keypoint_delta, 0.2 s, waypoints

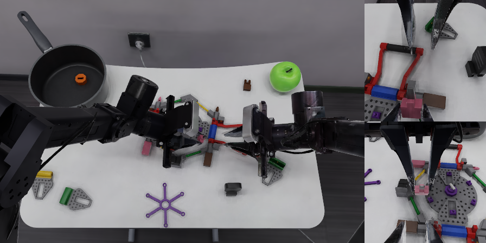R 120 740 299, -90 43 10, 10 -2 99, 19. L 45 759 310, 85 52 -4, -4 -1 -100, 17. Camera 841, 1 91 42, 100 -2 0

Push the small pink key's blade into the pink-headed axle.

R499500497498494493498495502 L503509494504493510504492476
